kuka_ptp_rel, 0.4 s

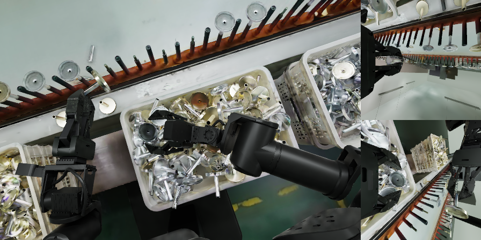R joints 12 -51 35 -130 -19 26 15, 278 -23 130, 35 75 -57, 91 -42 0, 74. L joints 34 13 -20 -139 95 -8 20, 400 78 292, 93 -30 -21, 24 8 97, 13. Camera 200 -118 827, 11 -3 -99, -31 -95 -1

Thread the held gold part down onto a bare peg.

R: PTP_REL {A1 0.15, A2 -1.02, A3 -1.40, A4 -3.34, A5 -1.63, A6 3.13, A7 -0.50}
R: GRIP(81.6)
L: GRIP(0.0)
